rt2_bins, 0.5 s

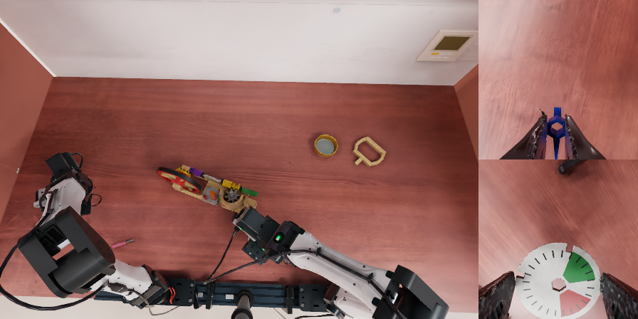R 150 -33 66, 13 17 -98, 81 -59 0, 71. L 231 533 69, -8 52 -85, 97 23 5, 13. Camera 47 17 934, 38 2 -93, 4 -100 -1

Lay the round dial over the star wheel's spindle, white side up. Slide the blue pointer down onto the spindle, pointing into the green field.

0 149 145 167 120 131 176 169 129 104 132 132 115 80 255
